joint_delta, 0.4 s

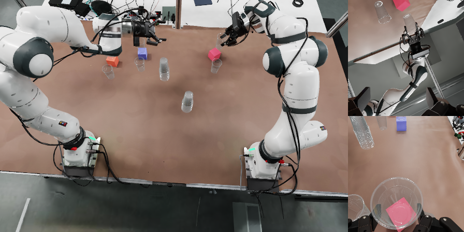R joints 18 42 -16 -84 60 113 -117, 707 -288 162, -1 68 -73, 100 4 2, 62. L joints -16 7 -13 -121 -105 127 -26, 533 64 380, 18 -97 -18, 91 9 41, 90. Camera -266 -20 1124, 39 1 -92, 7 -100 1

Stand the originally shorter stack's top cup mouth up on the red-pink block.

R506515489519492482515501 L500500500500500500500499
